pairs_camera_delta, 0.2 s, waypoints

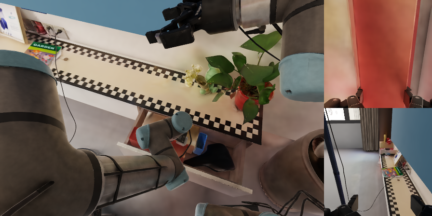R -12 -181 371, -84 -6 54, 37 -78 50, 87. L -19 171 846, -30 41 86, -35 80 -50, 65. Camera 1018, 1 -52 -85

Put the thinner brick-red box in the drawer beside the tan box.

R: position x=+0 y=+0 z=+0 rotation rx=+0.0 ry=-0.1 rz=+0.0 grip=+1 | L: position x=+0 y=+2 z=+4 rotation rx=+0.0 ry=+0.0 rz=+0.1 grip=-39
